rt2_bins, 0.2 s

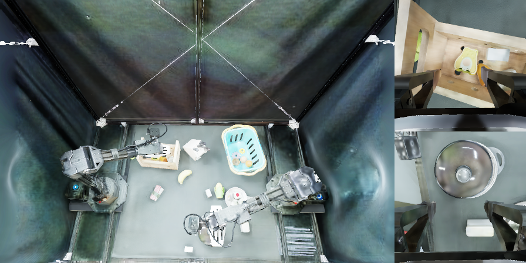R -182 -85 169, -11 0 -99, 99 -3 -11, 61. L 193 234 89, 26 22 -94, 14 -97 -19, 61. Camera -230 7 1225, 44 -1 -90, 1 -100 1

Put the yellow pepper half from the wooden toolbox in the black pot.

0 128 128 128 128 128 128 0 129 128 124 129 128 128 0
